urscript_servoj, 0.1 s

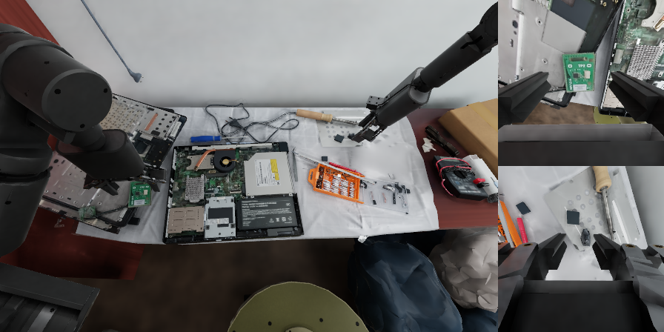R joints -30 95 74 -42 13 89 -43, 610 -177 64, 18 9 -98, 83 -54 11, 40. L joints -124 -78 119 -102 -25 126 -40, 448 423 79, 2 8 -100, 8 -99 -8, 78. Camera 240 184 555, 48 -5 -88, -6 -100 2
servoj([-0.5251, 1.6629, 1.2989, -0.7249, 0.2312, 1.5587, -0.7515]) # right
rq_move(123) # right
servoj([-2.1628, -1.3573, 2.0793, -1.7795, -0.4426, 2.2035, -0.6913]) # left
rq_move(0) # left

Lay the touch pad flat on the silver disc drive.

rq_move(117) # right
servoj([-2.1603, -1.3542, 2.0874, -1.7783, -0.4354, 2.1930, -0.6954]) # left
